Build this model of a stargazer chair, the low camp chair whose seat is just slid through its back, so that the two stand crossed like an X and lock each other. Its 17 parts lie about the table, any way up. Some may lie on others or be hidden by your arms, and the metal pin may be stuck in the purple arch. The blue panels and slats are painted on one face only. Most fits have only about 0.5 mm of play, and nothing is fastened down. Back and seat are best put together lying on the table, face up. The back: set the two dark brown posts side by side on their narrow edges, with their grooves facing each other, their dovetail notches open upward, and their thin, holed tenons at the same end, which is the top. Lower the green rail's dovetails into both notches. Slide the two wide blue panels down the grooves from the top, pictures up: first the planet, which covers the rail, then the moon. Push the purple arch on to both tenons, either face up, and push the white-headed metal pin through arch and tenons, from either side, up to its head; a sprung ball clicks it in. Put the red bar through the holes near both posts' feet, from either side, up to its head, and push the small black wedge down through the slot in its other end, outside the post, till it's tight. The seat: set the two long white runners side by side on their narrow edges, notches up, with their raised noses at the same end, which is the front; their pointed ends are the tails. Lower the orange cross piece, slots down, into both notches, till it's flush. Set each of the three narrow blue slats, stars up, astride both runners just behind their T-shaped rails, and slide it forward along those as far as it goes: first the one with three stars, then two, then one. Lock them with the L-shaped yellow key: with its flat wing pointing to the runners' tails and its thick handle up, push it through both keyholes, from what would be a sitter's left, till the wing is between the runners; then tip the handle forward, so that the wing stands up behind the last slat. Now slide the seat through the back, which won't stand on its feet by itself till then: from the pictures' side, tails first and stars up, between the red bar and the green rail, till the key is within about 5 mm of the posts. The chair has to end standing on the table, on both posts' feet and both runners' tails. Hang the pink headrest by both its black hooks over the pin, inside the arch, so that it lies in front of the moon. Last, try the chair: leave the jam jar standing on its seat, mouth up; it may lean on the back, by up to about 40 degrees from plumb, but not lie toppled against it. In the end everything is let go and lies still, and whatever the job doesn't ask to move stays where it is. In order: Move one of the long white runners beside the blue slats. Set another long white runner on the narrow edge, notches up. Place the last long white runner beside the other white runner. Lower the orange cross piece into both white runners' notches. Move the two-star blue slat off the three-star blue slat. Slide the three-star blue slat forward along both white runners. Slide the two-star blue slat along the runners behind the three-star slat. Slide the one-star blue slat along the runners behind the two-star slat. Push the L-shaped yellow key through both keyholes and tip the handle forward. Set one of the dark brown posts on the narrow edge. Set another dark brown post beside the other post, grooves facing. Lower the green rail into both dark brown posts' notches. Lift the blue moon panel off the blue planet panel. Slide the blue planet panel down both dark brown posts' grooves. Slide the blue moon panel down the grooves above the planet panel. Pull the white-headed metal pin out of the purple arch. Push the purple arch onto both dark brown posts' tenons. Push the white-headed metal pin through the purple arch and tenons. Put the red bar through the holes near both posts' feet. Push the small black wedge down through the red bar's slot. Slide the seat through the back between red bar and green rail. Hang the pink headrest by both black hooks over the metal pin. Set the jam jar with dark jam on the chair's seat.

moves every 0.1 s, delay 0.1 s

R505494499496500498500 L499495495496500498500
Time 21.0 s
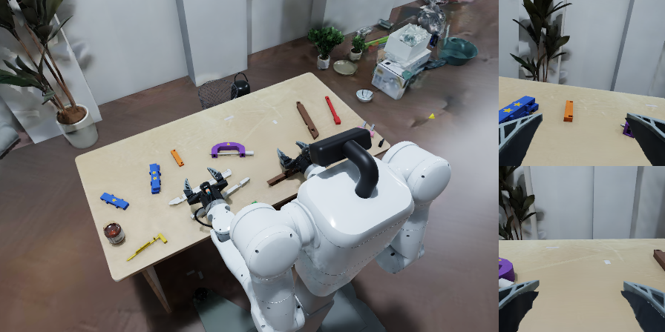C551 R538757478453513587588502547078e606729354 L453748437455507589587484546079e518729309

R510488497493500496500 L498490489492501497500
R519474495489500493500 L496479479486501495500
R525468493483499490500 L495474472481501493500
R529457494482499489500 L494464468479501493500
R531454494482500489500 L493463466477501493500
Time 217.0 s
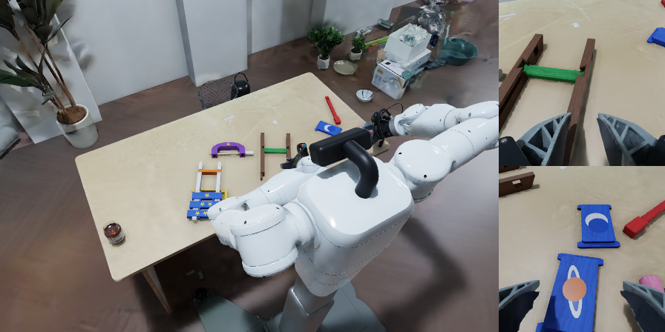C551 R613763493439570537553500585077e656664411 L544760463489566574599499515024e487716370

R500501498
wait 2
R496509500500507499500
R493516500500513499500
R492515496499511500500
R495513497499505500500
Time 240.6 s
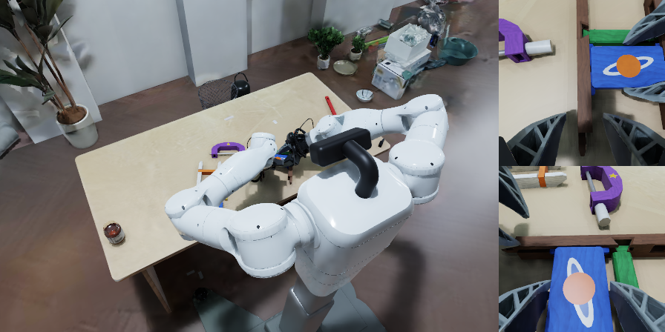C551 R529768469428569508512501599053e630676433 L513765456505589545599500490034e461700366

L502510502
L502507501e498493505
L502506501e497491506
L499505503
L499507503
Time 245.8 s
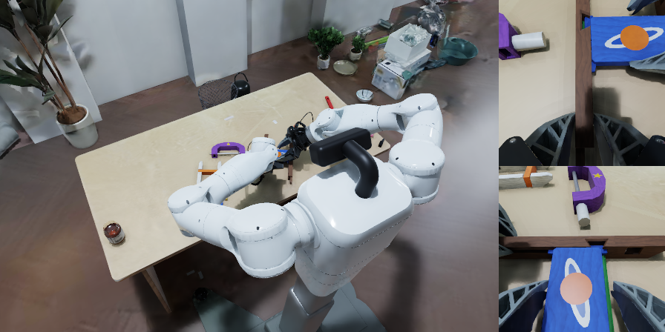C551 R530768477428569506511502599059e627676434 L514771458505589545599500490016e462700368

hold
hold
hold
R506492502500501499500
R513484502
R526477508499504498519
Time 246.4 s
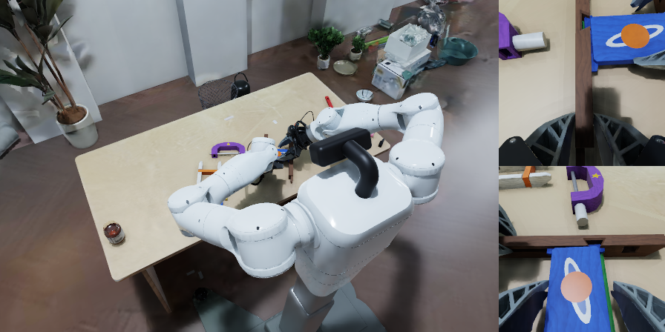C551 R532765478429570507512502599059e629675433 L514771458505589545599500490016e462700368

R535477511498505496519
R545483521498507495511
R551492527498509494500
R556498531499510493500
R556499531499510493500
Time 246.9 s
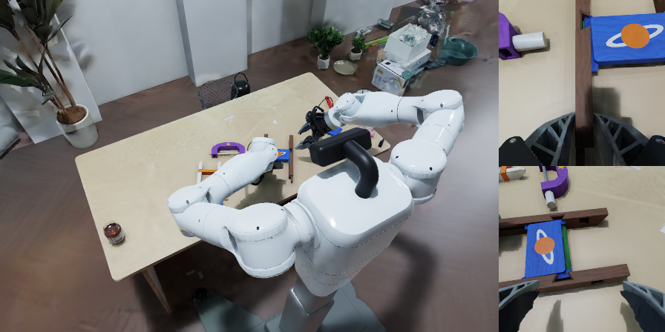C551 R555758489437577514526503597077e638669429 L514771458505589545599500490016e462700368

R556500532498510493500e510502492
R557500532498510493500e507504494
R555501531499510494500
R554501529499510494500
R545505525499509495500
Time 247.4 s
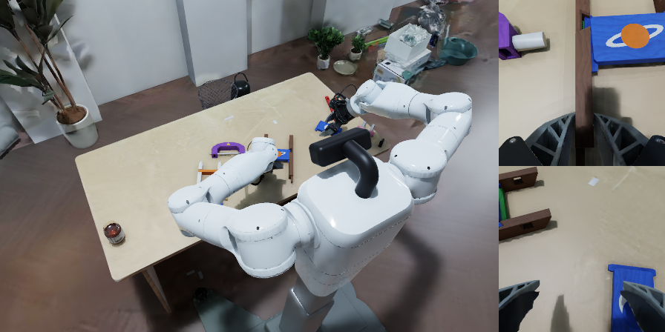C551 R583758505450584522542502591077e641669427 L514771458505589545599500490016e462700368

R536510522499507495500
R523513515499505497500
R518512510499504498500
R510509503
R503505499
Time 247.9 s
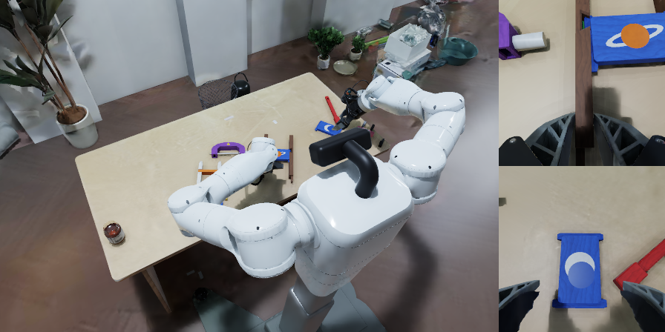C551 R595761514456586526551500586077e639670429 L514771458505589545599500490016e462700368

R500503497
R500503497
R500503497
R500503497
R499502497
R499501498
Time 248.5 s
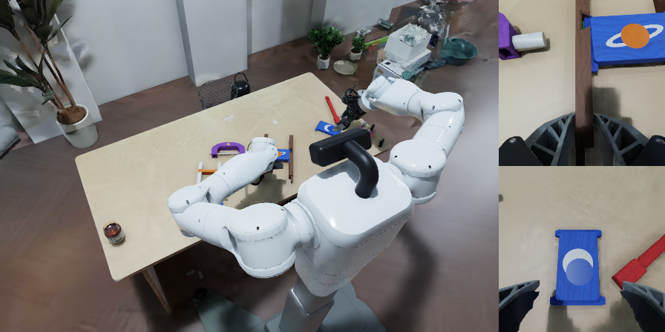C551 R595762513456586526550500586077e638671429 L514771458505589545599500490016e462700368

hold
hold
hold
R499509501500500499490
R498516502500500499490
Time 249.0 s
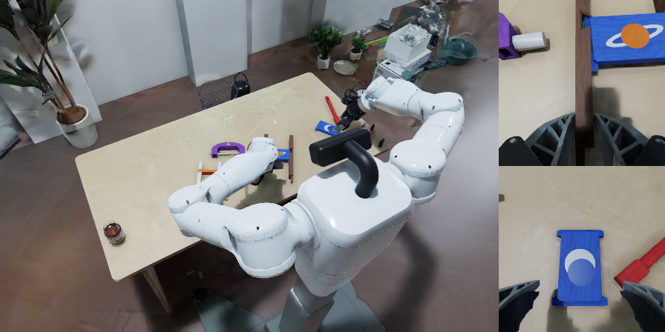C551 R595763513456586526551500586074e637671429 L514771458505589545599500490016e462700368

R496517502500499499494
R498511502
R498509501
R498508501
R498508501
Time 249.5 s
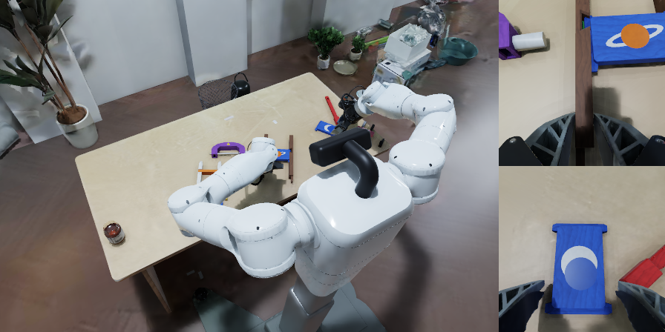C551 R594770514457587525550500587068e634674431 L514771458505589545599500490016e462700368

R498507502
R498507502
R498507501
R498506501
R499503501
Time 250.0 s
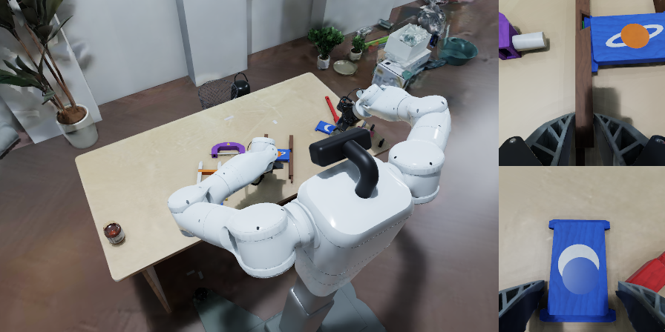C551 R593773514457587525550499587068e632676432 L514771458505589545599500490016e462700368

hold
R499500500500500500460
R499500500500500501460
R499500500500500501460
R499500500500500500460
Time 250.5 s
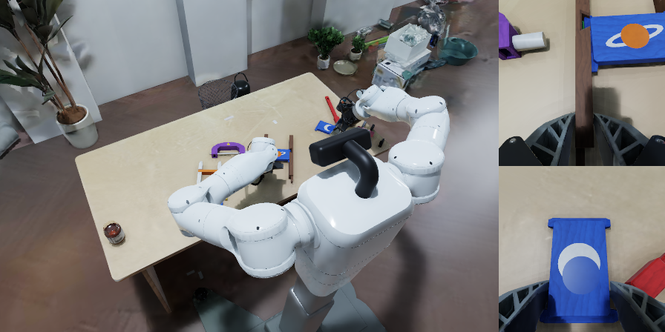C551 R593773514457586525550500587054e631677432 L514771458505589545599500490016e462700368

R499500500500500500460
hold
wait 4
L500500500500500500514
L500500500500500500511
L499500500500500500508
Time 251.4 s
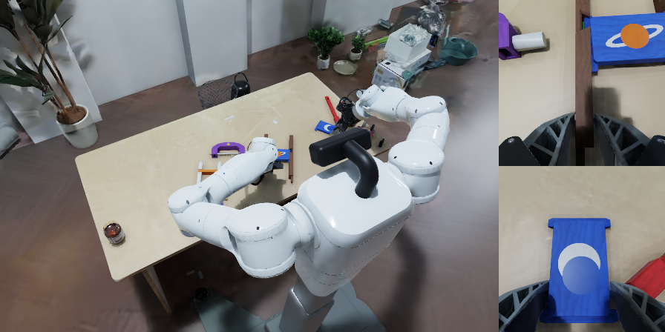C551 R593773514457586525550500587054e632676432 L514771458505589545599500490026e462699368

hold
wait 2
R498489497 L499497501
R496478494500499500490 L499494502
R488465486501497500490 L500489503
R481460476501495500490 L501486504
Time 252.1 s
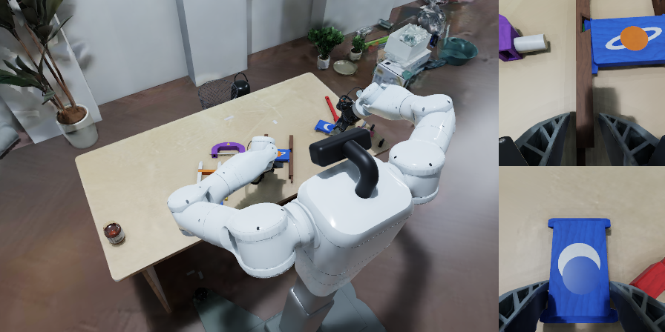C551 R591767511457587524549500587054e636673429 L514769458505589545599500490026e462698369

R468465462500493501490 L501483506501500500508
R462474454500493501490 L501482507501500500508e497487508
R458485447500492501490 L502487512500500500505e501486513
R458492446501493501490 L501492518
R459496444500493501490 L503497521
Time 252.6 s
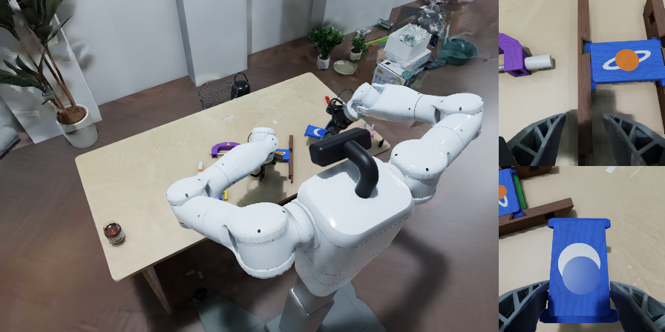C551 R572756487454587519538499593054e647667422 L514762463505589545599500490034e462694373

R460498443500492500490 L503498521
R460499444500492500490e503508496 L502497521
R459499443499492501490e499511499 L502497521
R460501443499493501490 L502498522e511487516
R460501443499493501490 L502499522e511486517
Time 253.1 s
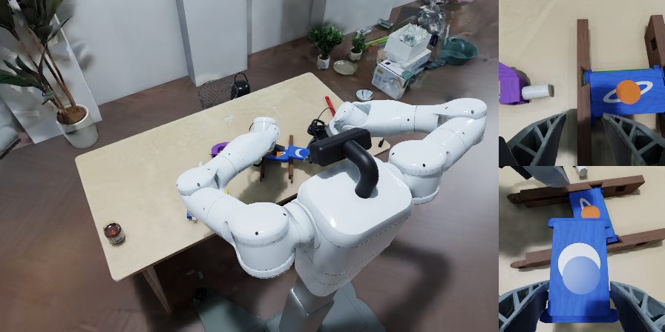C551 R552756459452587514526499597054e647670421 L516762473506589545599499490034e468692380

R461506445500492500490 L500498522
R462511447500492500490 L501499520
R468521455499493501490 L502502518
R473528465499494500490 L501505517
R485526488499496499490 L501506515
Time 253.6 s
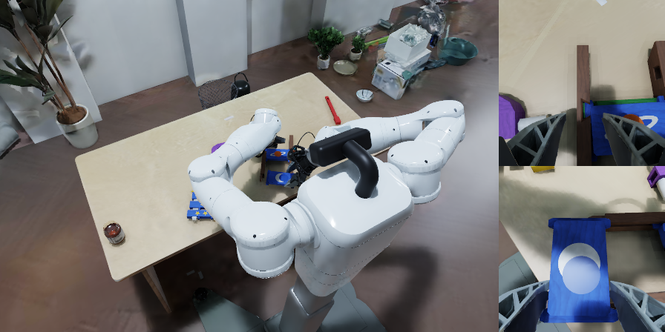C551 R533763436450586508514499599054e639676427 L517763483505589545599499490034e475688387

R492520506 L501505513e513491510
R500513517 L501504512e512491510
R502508515 L499503512
R503503510 L500502507
R501500506 L500501502
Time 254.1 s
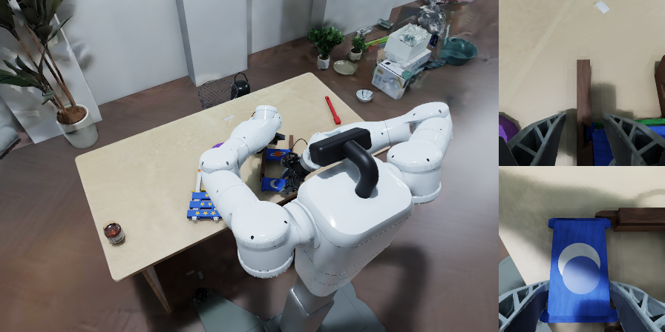C551 R531769439450586506512500599054e634680429 L517765488505589545599500490034e481686391

R501500503
R501500503
R501499502
R501499502
R501500502
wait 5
L501505502
L501509503
L501511501
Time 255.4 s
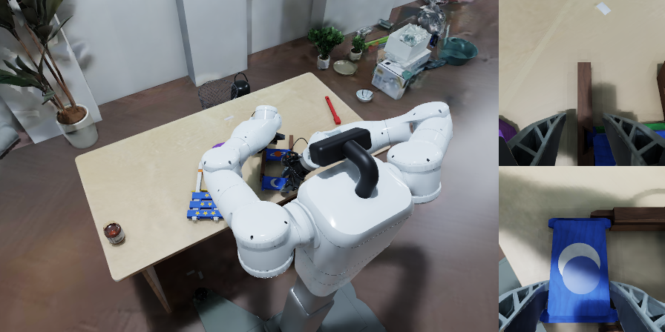C551 R531769440450586506512500599054e634680429 L517766489505589545599500490034e482686391

L500510500
L501507500
L501506500
L501507501
L501509501
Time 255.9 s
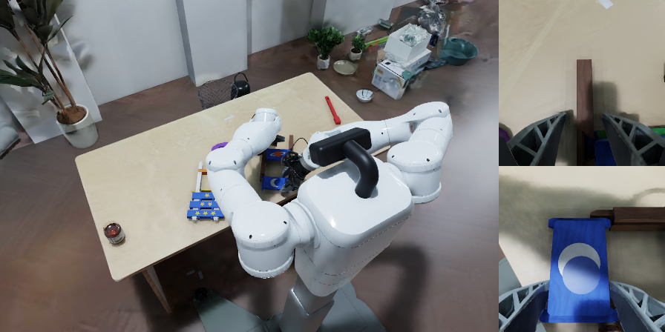C551 R532769440450586506512500599054e634680429 L517770490505589545599500490034e485687392

L501507500
L501504499e502496502
Le501495502
L499499500500501500466
L501500500499501500466
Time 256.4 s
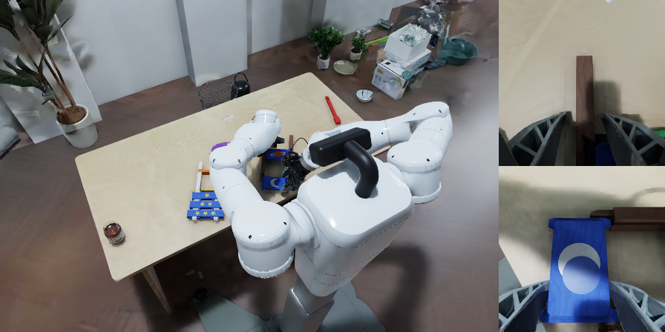C551 R532769440450586506512500599054e634680429 L517771490505589545599499489019e486686392

L499500500499500500481
L500500500500500500485
L500500499500500500485
L500501499500500500485
hold
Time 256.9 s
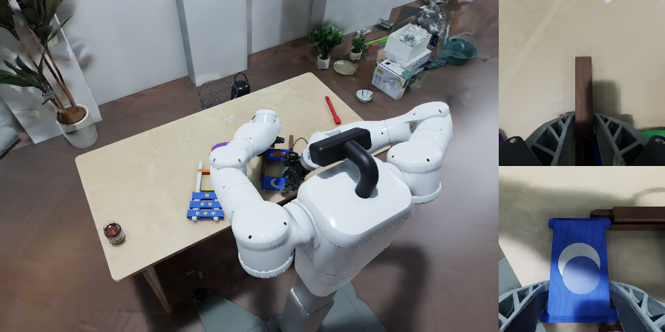C551 R532769440450586506512500599054e634680429 L517771490505589545599500489016e486686392

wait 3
R500500501500499500490
R501500503499498500490
R500500504
R500500504
R500500502
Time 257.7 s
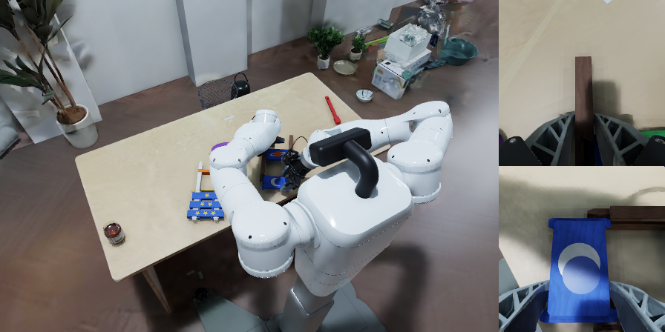C551 R532769441450587505510500599054e634679430 L517771490505589545599500489016e486686392

R499499502
R499499503
R500500503
R500500503
R500500504
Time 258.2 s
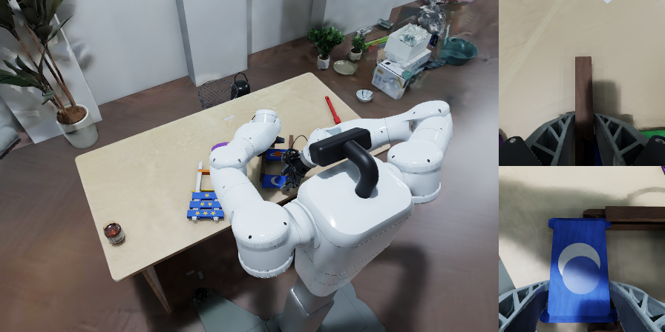C551 R532769442450586505510500599054e634679430 L517771490505589545599500489016e486686392

R500500504
R500500503
R499500503
R499500503
R499500503
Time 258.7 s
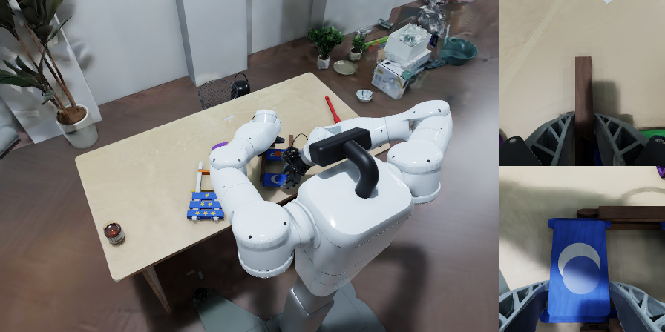C551 R532769444450587505510500599053e634679430 L517771490505589545599500489016e486686392

R500500503
hold
hold
hold
hold
R499500504500500500507
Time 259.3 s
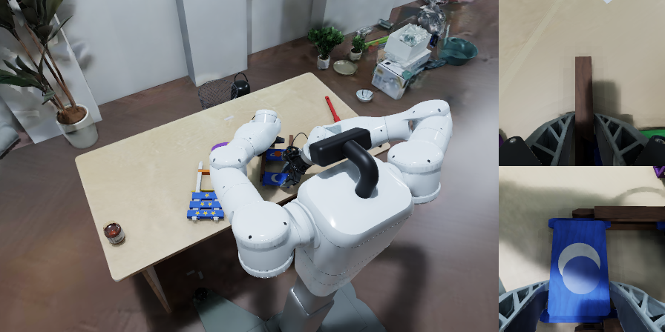C551 R532769445450587505510500599053e633678430 L517771490505589545599500489016e486686392

R500500509
R501500516
R502500520
R501500516
R501500512
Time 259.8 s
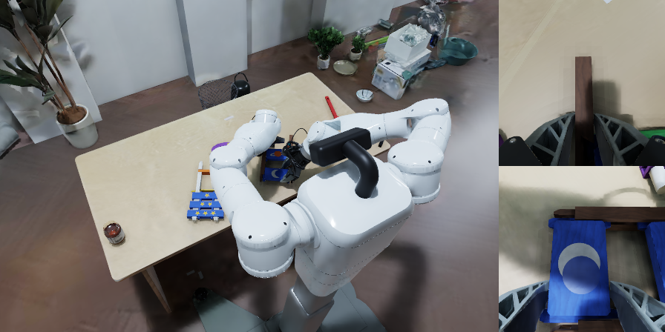C551 R533769452450587505511500599054e632678431 L517771490505589545599500489016e486686392

R500500510
R500500511
R500500509
R501500507
R500500504
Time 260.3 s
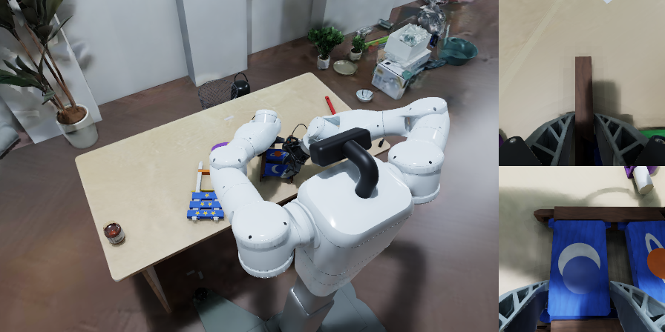C551 R534769457450587505511500599054e631677432 L517771490505589545599500489016e486686392

R500500504
R499500504
R500500504
R500500504
R500500504
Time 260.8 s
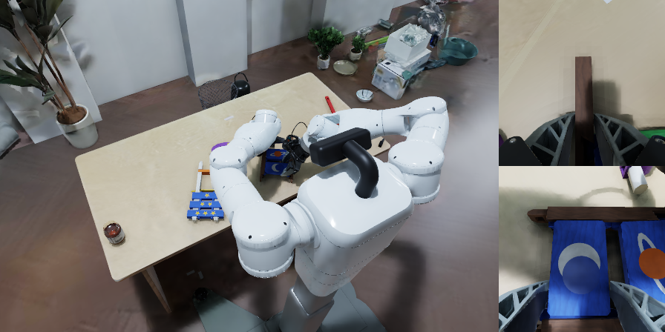C551 R534769458450586504510501599054e631677432 L517771490505589545599500489016e486686392

R500500503
R500500503
R500500503
R500500503
R501500503
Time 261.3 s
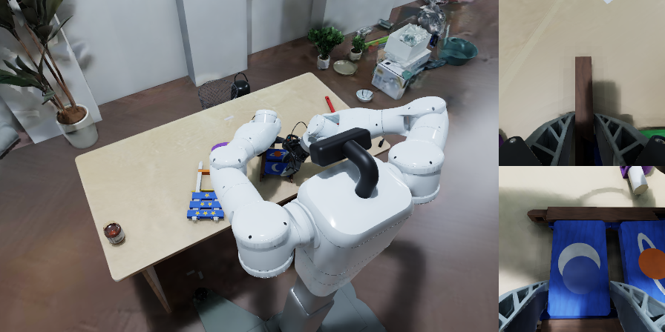C551 R533769458450586504510501599054e631677432 L517771490505589545599500489016e486686392

R501500503
R501500503
R501500503
R501500503
R501500503
R501500503
R500500502501500500514
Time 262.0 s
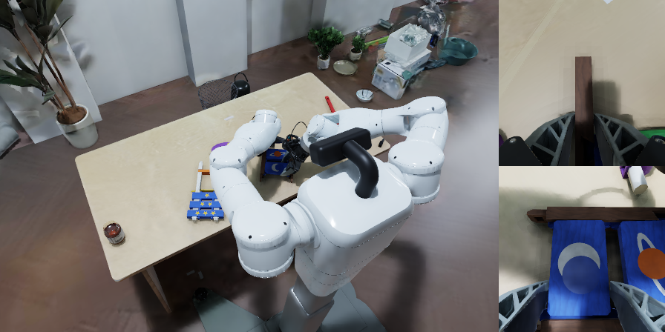C551 R534769459450587505510500599056e631677432 L517771490505589545599500489016e486686392

R500500502501500500509
hold
hold
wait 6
L500500502500499500490
L500500504500498500490
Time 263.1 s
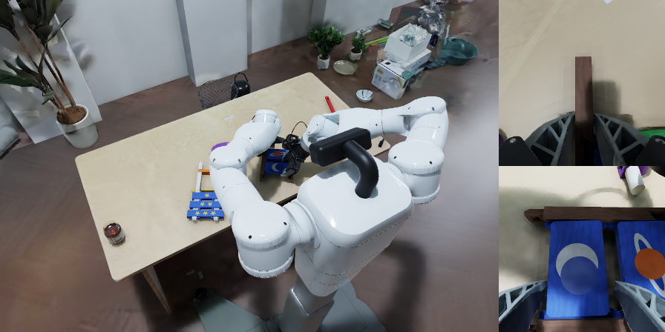C551 R533769459450586505510500599063e631677432 L517771491505589545600500490016e487686393

L500500503
hold
hold
hold
L500500500500500500514
L500500500500500500511
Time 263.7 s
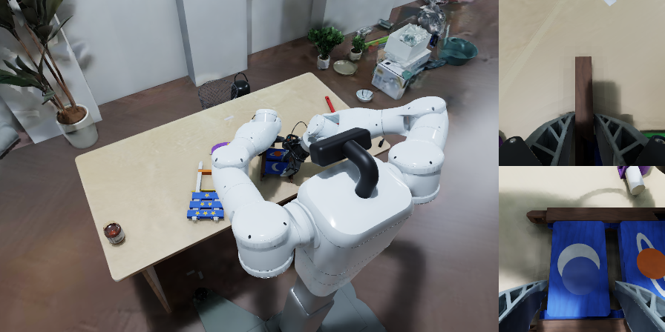C551 R533769459450586505510500599063e631677432 L517771491505589545600499491017e488686393

L500500501500499500508
L500498502
L501497502
L501498501
L498491499
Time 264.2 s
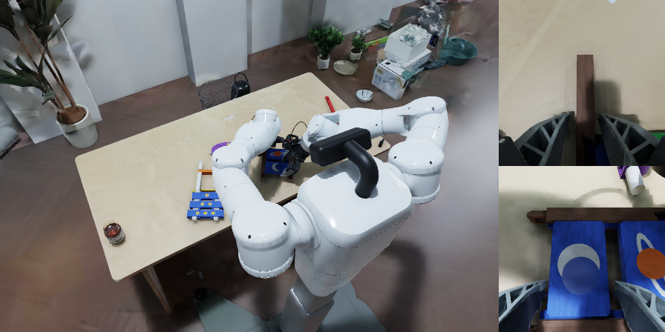C551 R533769459450586505510500599063e631677432 L517771491504589545600499492026e485685392

L493484496
L483477494499499500538
L477475492499498500538
L464480493500497500524
L455487492499497500505
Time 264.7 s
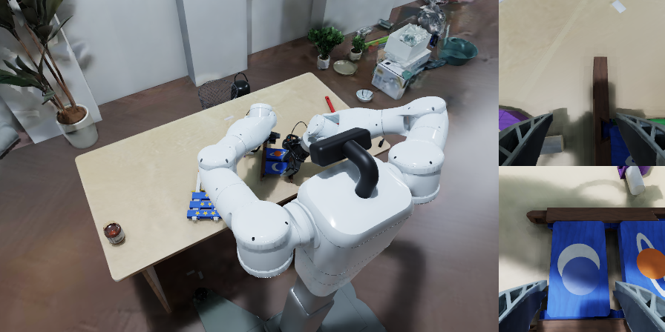C551 R533769459450586505510500599063e631677432 L508762487503590544600499494063e476682389

L445490491498496500500
L441490491498496500500
L438490491499496501500
L438491490499496501500
L448497492498497500500
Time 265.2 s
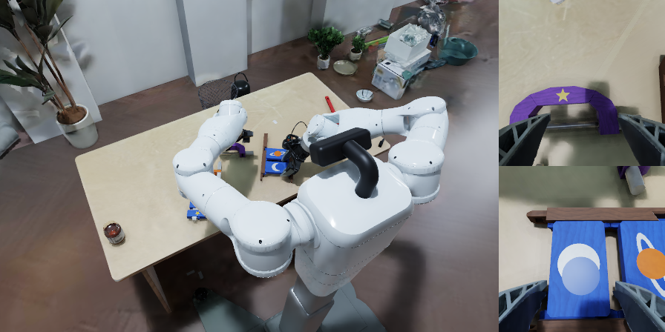C551 R533769459450586505510500599063e631677432 L480758482501591541600499500063e464678383

L454503495498496501500
L467506497499497501500
L475507498
L486504499
L493502499
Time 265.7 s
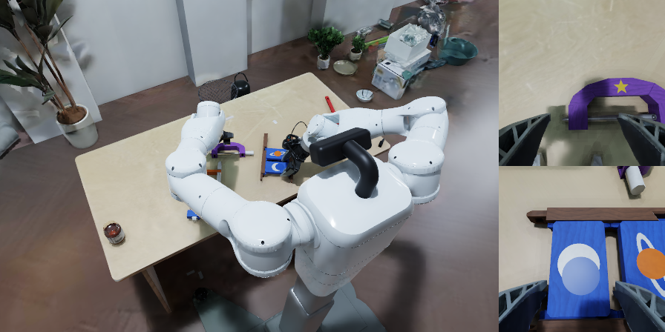C551 R533769459450586505510500599063e631677432 L465760481500592539600499503063e461677381

hold
hold
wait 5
L499509502500499500482
L499516503500499500482
L501518502499500500491
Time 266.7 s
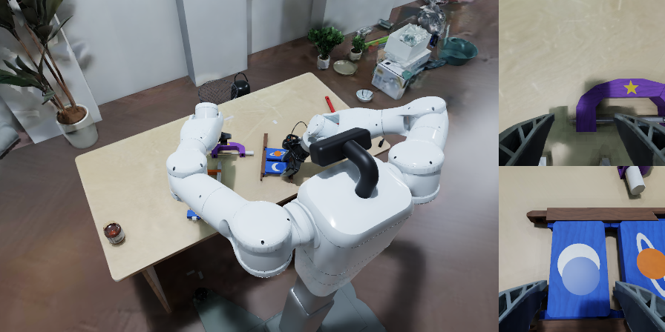C551 R533769459450586505510500599063e631677432 L464764482499592539600500504046e462678382

L501512502
L501509503
L502508503
L502508502
L502507501
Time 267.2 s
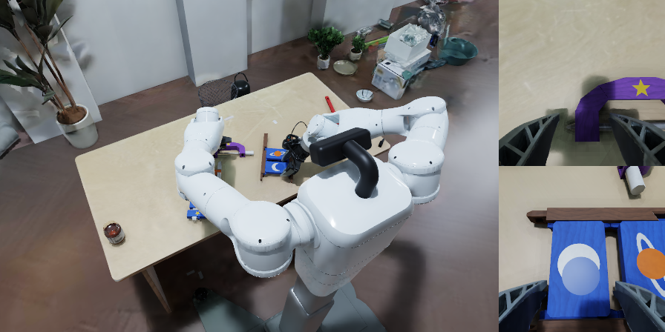C551 R533769459450586505510500599063e631677432 L464768482499592539600500504046e466680384

L501507501e506498505
L502507502e507498506
L500505502
L501502502500500500460
L501501501500500500460
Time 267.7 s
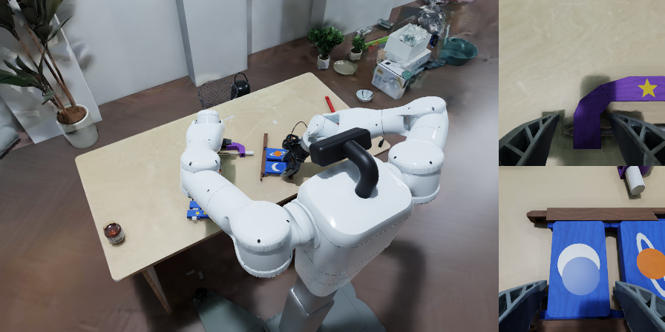C551 R533769459450586505510500599063e631677432 L464771483499592539600500504028e468680385

L502500501500500500469
L501500501500500500477
L501500501500500500477
L501500500500501500477
hold
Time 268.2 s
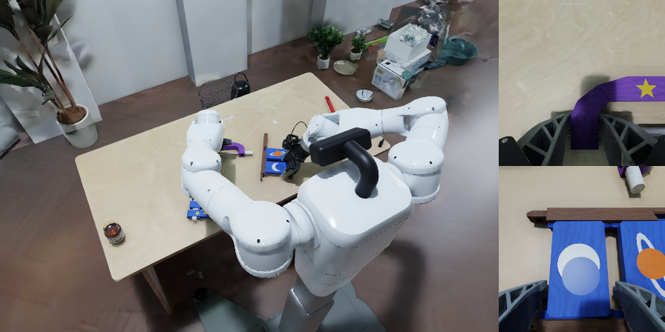C551 R533769459450586505510500599063e631677432 L464771483499592539600500504024e468680385

hold
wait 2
R503491500501498500500 L501496499
R505482500503495500500 L501492498500500501490
R504479501507490500500 L501487499501500502490
R503482499510485499500 L502484499
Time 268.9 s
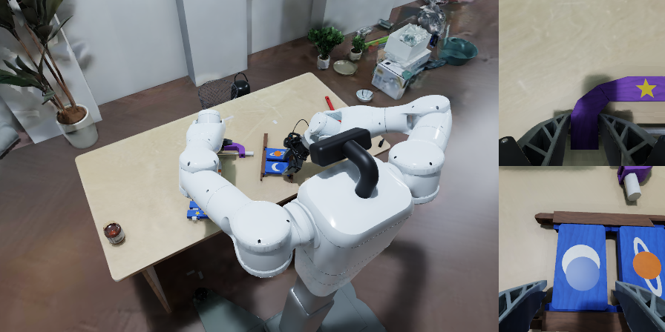C551 R535763458450586505498493600063e633674431 L465769482497592539600502503024e465679384

R501485498512482499483 L502482498501500501490
R500487498513480499483 L501481498501500502490
R499488497513478498491 L504480497502501503490
R499487496514476498500 L505480495502501503490
R497486496516475498500 L507481492502501504490
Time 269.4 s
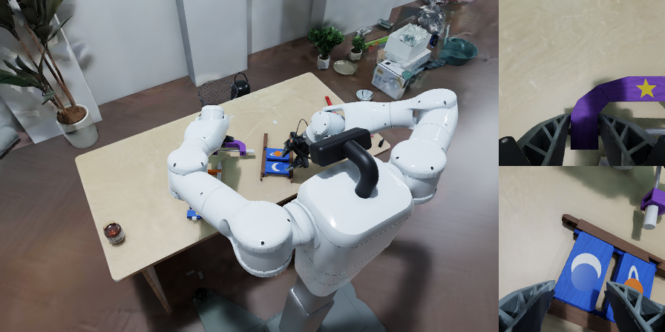C551 R534757457450586506463472589047e634669431 L466761480493591540600507502024e460675380

R497486495516474498500 L507481490502501505490e487484491
R496486494516474498500e503495498 L510481489502502504490e488483492
R497486495517474498500e504497498 L506480489502502506490
R495486493516474498500 L507481489502501505490
R496487493516474498500 L509482488502501505490
